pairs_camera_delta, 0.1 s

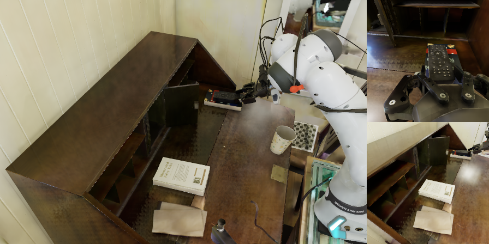R 264 -128 1407, -87 22 44, 20 -65 73, 68. Camera 901, 0 -74 -67

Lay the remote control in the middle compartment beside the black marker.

position x=+0 y=+1 z=+6 rotation rx=+0.2 ry=+0.3 rz=-0.5 grip=-41
